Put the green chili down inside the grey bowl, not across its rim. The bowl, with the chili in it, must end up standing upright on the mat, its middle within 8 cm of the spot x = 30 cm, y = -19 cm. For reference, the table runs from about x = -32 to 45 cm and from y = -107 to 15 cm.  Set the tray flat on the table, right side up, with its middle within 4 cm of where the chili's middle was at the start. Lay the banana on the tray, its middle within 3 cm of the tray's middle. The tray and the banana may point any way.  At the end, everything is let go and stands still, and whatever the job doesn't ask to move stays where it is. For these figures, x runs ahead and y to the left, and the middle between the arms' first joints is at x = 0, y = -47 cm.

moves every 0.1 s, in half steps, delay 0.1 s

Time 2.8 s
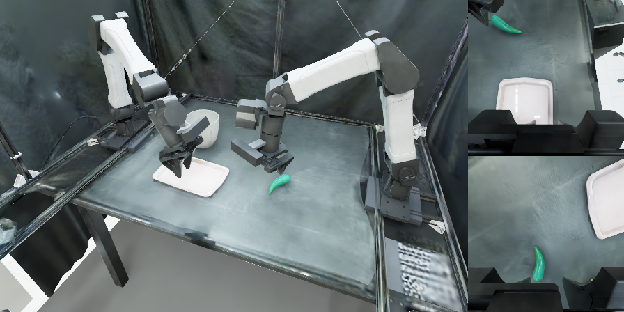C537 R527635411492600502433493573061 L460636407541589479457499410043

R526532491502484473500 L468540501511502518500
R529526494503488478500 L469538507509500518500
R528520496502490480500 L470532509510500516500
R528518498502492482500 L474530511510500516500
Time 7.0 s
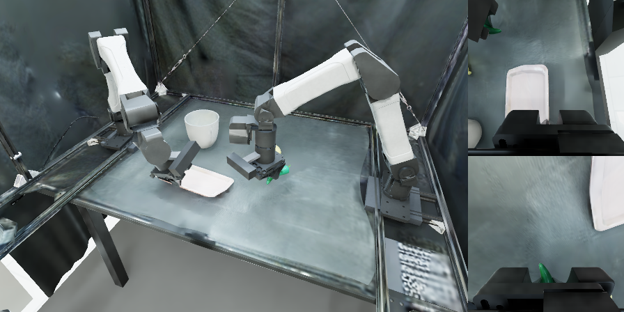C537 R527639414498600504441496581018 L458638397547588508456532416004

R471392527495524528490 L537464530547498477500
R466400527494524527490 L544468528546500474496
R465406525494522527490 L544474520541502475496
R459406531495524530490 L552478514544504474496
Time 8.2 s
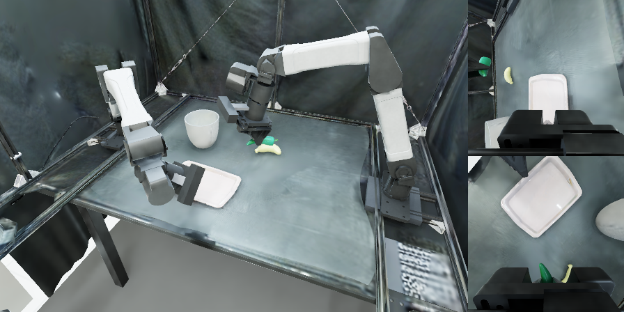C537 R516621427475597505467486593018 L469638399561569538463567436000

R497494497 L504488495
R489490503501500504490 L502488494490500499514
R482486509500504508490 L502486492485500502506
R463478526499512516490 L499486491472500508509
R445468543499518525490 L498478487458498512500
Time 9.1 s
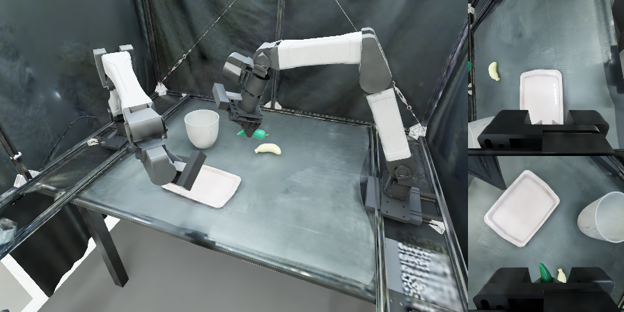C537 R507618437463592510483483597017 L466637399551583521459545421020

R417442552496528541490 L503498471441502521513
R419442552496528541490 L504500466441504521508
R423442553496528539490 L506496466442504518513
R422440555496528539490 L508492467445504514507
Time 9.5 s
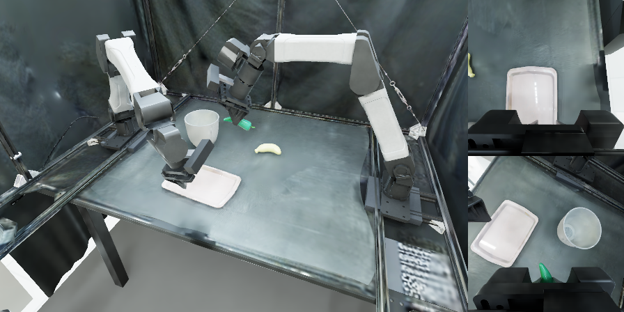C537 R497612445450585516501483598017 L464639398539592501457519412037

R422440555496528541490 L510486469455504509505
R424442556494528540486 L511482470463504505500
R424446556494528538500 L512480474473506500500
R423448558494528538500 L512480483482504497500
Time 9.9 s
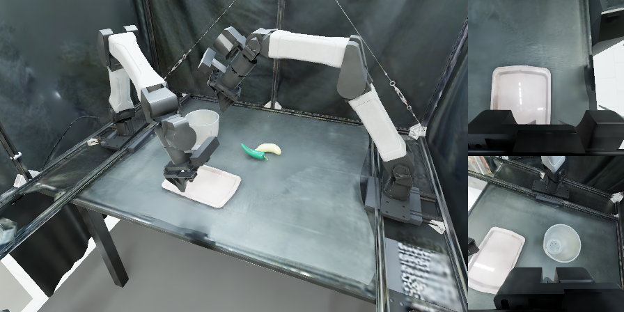C537 R486606455439576523518485597000 L464640396533593486457502410042

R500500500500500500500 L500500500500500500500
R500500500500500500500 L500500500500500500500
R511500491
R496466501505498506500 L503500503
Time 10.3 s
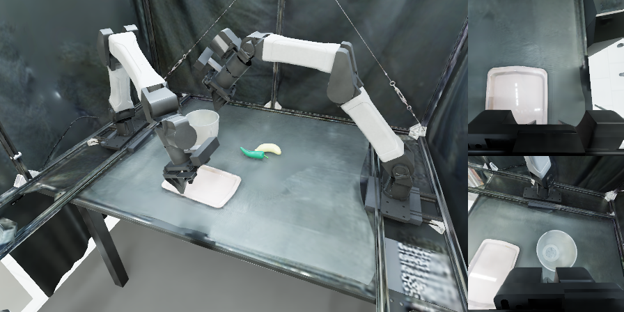C537 R484610458439576524523488597000 L463640395533593485456501410042

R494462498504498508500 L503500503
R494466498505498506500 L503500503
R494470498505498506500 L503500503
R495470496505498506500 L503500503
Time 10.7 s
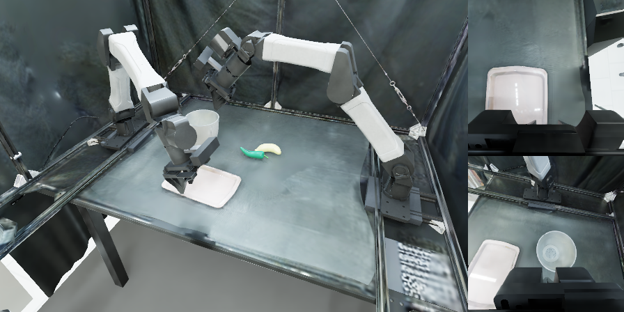C537 R483608458438574525523488596000 L463640395533593485456501410042

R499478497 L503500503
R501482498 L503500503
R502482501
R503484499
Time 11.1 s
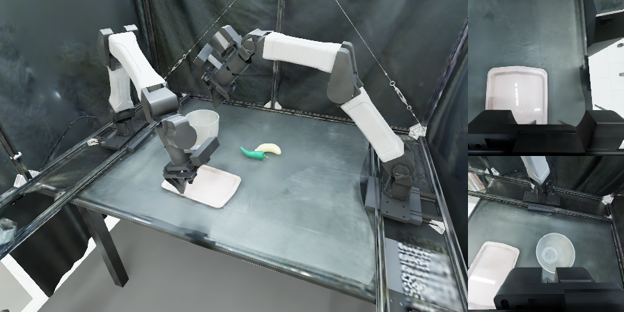C537 R482606458437573525524487596000 L463640395533593485456501410042

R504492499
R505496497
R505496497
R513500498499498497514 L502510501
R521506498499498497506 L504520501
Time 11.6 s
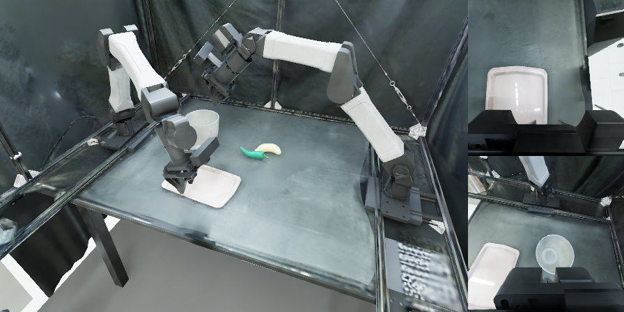C537 R482606458436573525523487596001 L463640395533593485456501410042

R547516498497496497508 L506542500498502499500
R562522496496496501500 L508564500496502499500
R568514504496494507512 L509568499
R562502515498494514506 L512566495
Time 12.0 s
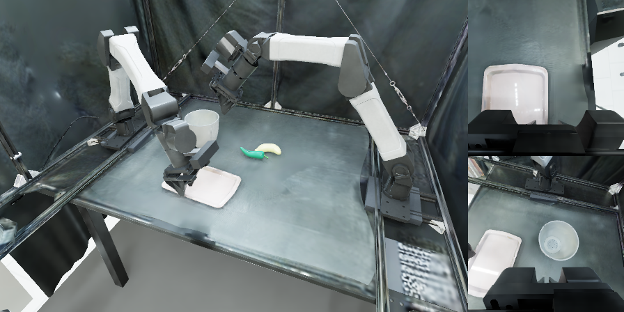C537 R494612455443580521521490597010 L463646397533593485456501410042

R557496518501494517511 L515550492
R557498513501492517507 L513536492
R558504508500490515510 L513524493
R559510506498490514506 L509522497
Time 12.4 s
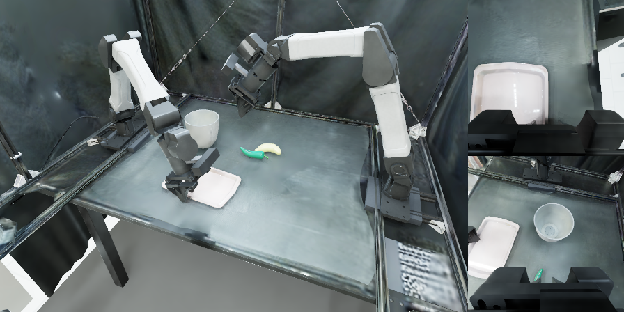C537 R508614456442579519521492598022 L464649396534593483456500410042

R556520507496490511511 L506522500
R555526507496490511507 L506524502
R544532505497490510511 L505524504
R539536502499490510506 L503522503
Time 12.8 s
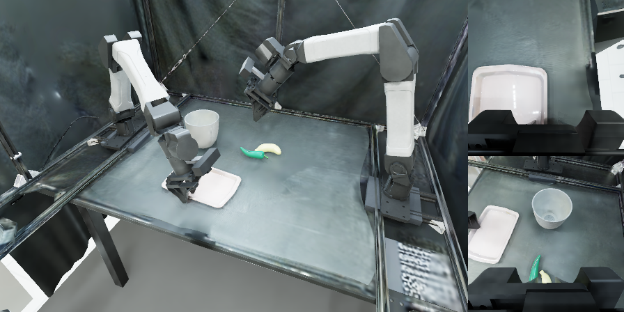C537 R520619457441579515519496598035 L464650395534592483456499410042

R527534502499490510511 L501514504502502501466
R520534502499492510506 L501512503502502501466
R513530506501492511511 L495510494497502501479
R511530505501494511506 L492510491
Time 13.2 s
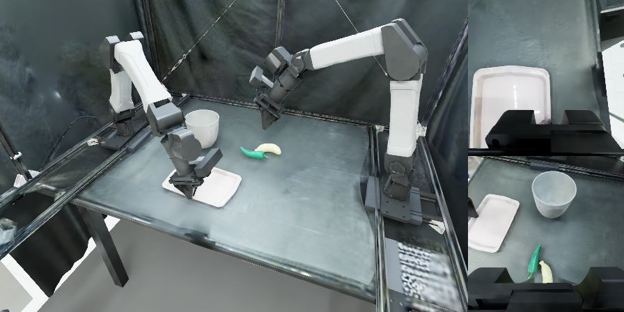C537 R525625457441580511516498599047 L466650397534593484455501411008

R507528504501494511505 L492510493
R503524505501494511500 L493510496
R500522506503496511500 L493502496505500497491
R498522506503496511500 L495496496512500495491
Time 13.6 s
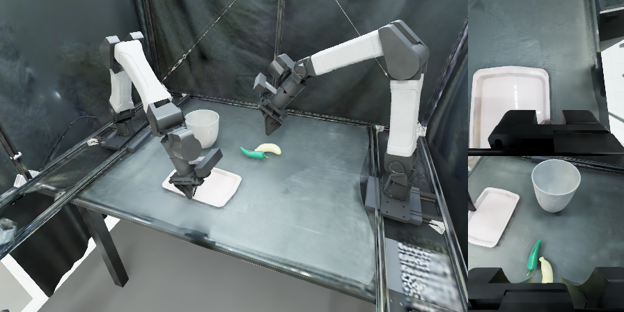C537 R528630457440580509514499599052 L466650397534593484455501411008

R499522504501496509500 L495486496523500488492
R498516506501496509500 L493476496531500487492
R498514508501498509500 L494472498532500485492
R501518504500498506500 L495466503538498480493
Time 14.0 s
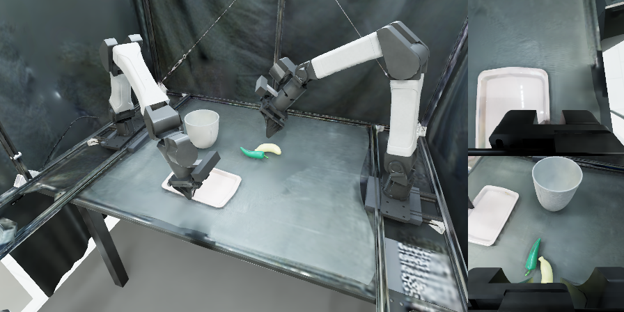C537 R528632457439579509513499599052 L465650395538592492453512412007

R503524503 L500462513545496476493
R502524501 L502466515551494472494
R502526501 L500472519555494471494
R502526501 L500474525558494470495
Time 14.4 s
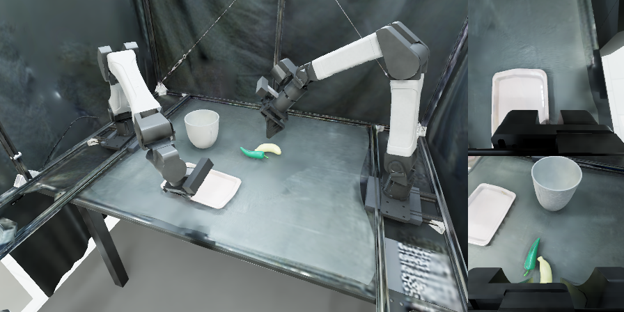C537 R528633457439578509513499599052 L465649393547588510455533417005

R502526501496498505500 L501472530558494470495
R501524503 L503466530558494468495
R502524501 L503460530559496466496
R502524501 L503458530557498465496
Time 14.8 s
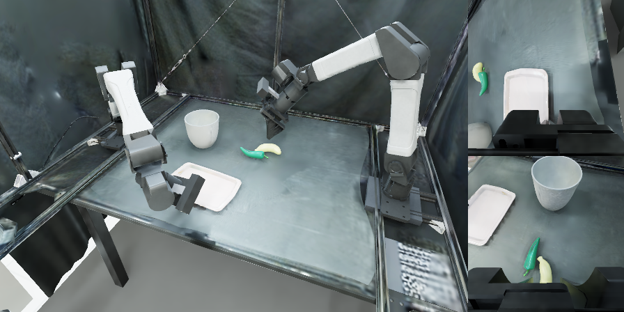C537 R529634458438578509513499599052 L465650393557577531461557428004

R503524499 L503456530556498467496
R501522498 L504458528541498475496
R503524499 L502458526529498482496
R503520499 L500460525516500488496
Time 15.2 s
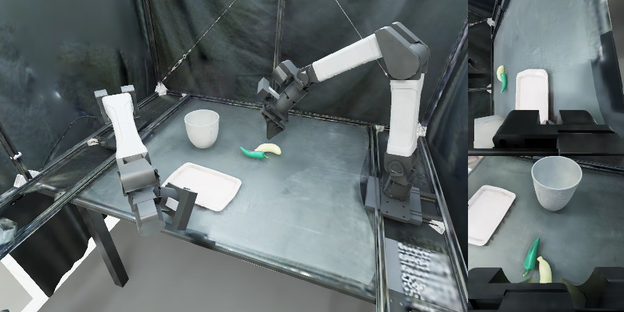C537 R529635457437577508513500599052 L465650394564563544468574440004

R500516500 L502462515511500491496
R497512501 L505466510507500490496
R498510499 L505466510507502492496
R501508498 L505470506505502491496
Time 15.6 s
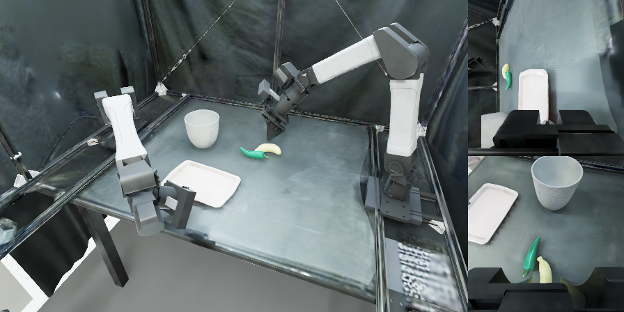C537 R529636458436577508512500599052 L465649396564561546469576442004

R503504499 L504474501502502494496
L503478499
L501484496
L500486494
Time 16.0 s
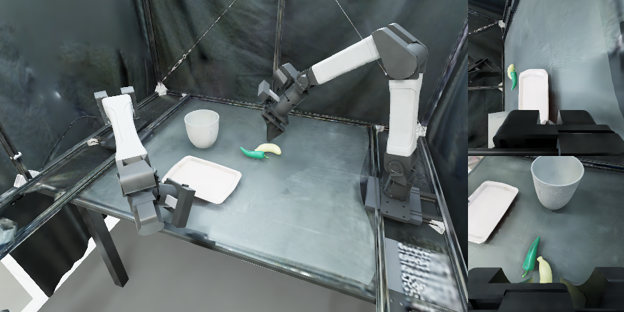C537 R529636458436577507512500599052 L465647397566558548471579445004

L500488492
L500488492
L500488492
L500490494
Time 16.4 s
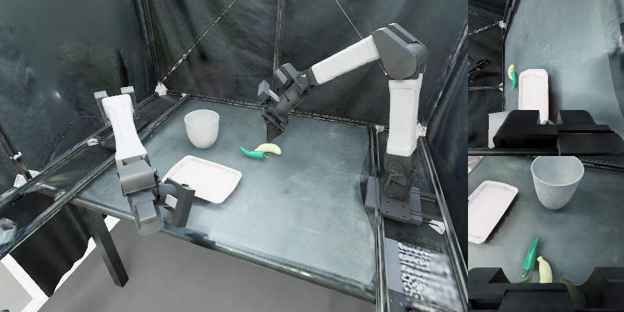C537 R529636458436577507512500599052 L465647397566558548471578445004

L499492496
L499492496
L499496497
hold
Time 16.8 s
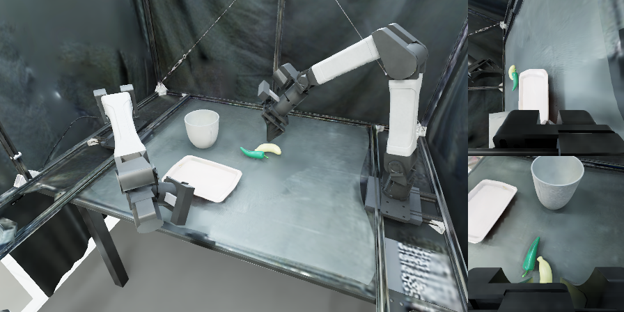C537 R529636458436577507512500599052 L465645396566558547472578444004

L500506500
L500506500
L500506500
L500506500
L500506500
L500506500
R501510498501498498500 L510504501502504501496
R501520498501496498500 L520502502502510501496
R501544498501492498500 L545498504500522500496
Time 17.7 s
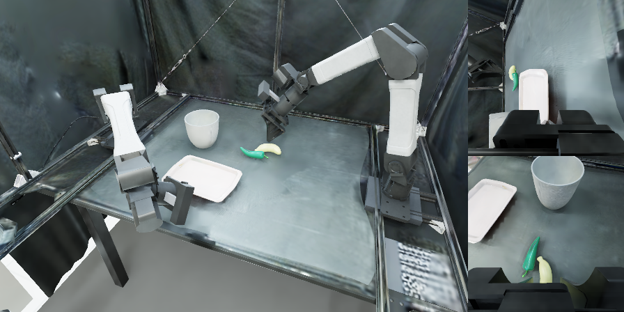C537 R529637458437577507512500599052 L466645396567559546470578444004

R499562497500490500500 L567490506500532500496
R496564501501490503500 L594482502497540497496
R490552505505490506500 L615476494494544494496
R484524512508494509500 L620482483494548492496
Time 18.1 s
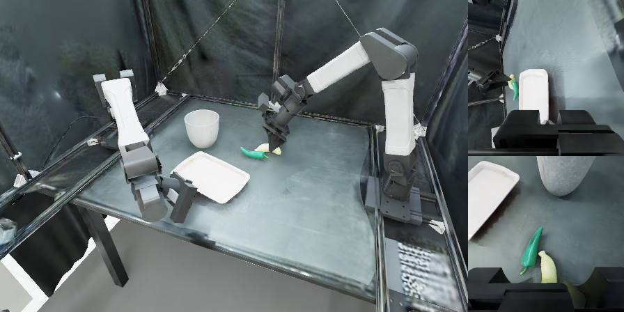C537 R531649455441580502508504600052 L473644400571561535458577452004

R479504514509496511500 L617488474496554492496
R479492514507496511500 L611496466495558494496
R482494511505498510500 L607500460495562496496
R487496508504498508500 L605496457495562496496
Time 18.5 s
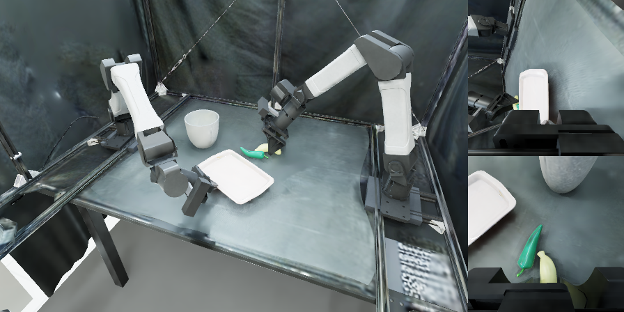C537 R530650456439579502506502600052 L486643400577560520450578462004

R487494508504498508500 L605492459493560496496
R487494507504498508500 L599488470493550496496
R490496505505498506500 L591488482493542496496
R495498503503500503460 L579490495495532496496
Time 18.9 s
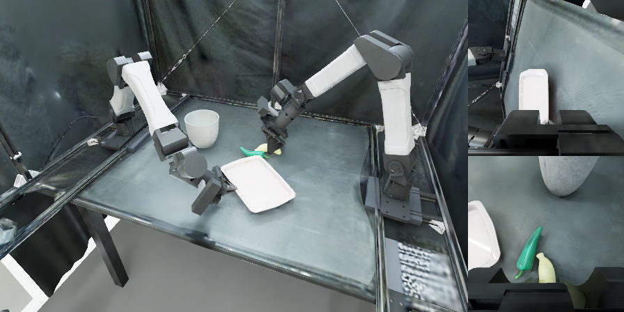C537 R529650457437578503506501600052 L500644397579561500441577474004

R497502501502500501460 L570496505495526496496
R500502500500500500462 L558502510497520497496
R500500500500500500475 L551506512496516499496
R500502500500500500476 L545512512498514499496
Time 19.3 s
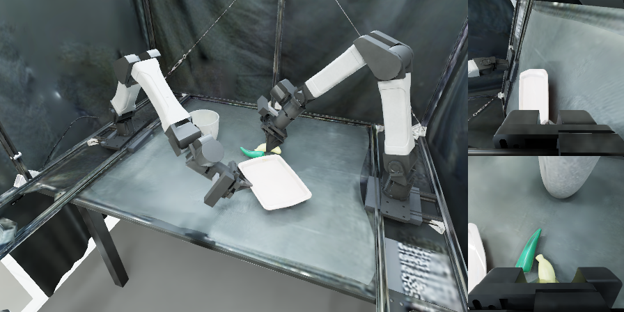C537 R529650457436577503505500600025 L512642399580560490440577479004

R501502498500500500477 L539516510498512499496
R501486498 L531522508498510499496
R501472498 L524530503498508499496
R502444492 L516538501499506502496
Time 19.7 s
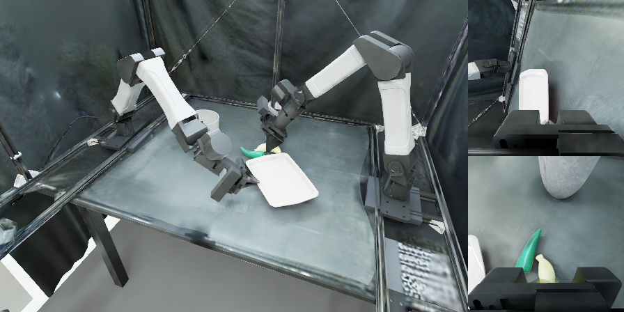C537 R529650457436577503505500600024 L516641401580559487439577481004

R504414487 L512548502
R504416489 L510548503
R503406476 L509554505
R506408462 L508562507
